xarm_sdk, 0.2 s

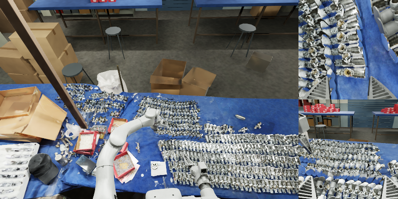R 341 -263 201, 93 -1 -36, -1 -100 0, 119. L 618 -53 88, 19 -12 -97, -89 39 -22, 70. Camera -47 42 1301, 63 -3 -77, -8 -100 -3
right.set_servo_cartesian([340.9, -263.0, 200.7, -180.0, -68.7, -0.9])
right.set_gripper_position(844)
left.set_servo_cartesian([618.4, -52.6, 88.2, -167.2, -1.9, -114.2])
left.set_gripper_position(494)

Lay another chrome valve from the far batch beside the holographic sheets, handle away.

left.set_servo_cartesian([617.2, -52.9, 83.2, -167.8, -2.9, -111.6])
left.set_gripper_position(507)
